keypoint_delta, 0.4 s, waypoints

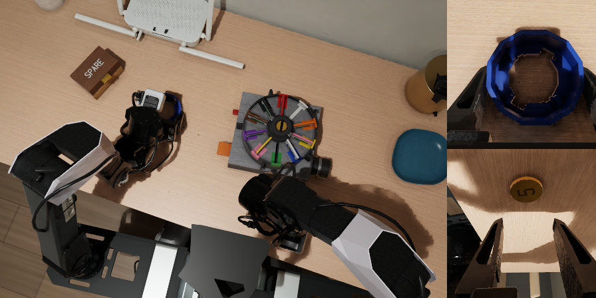R 171 884 22, 32 94 -11, 33 0 94, 44. L -142 917 304, 22 64 74, 96 0 -28, 79. Camera 929, 0 98 22, 100 0 0

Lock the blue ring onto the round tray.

R504497497501502517491502487 L500496500460500512540500488
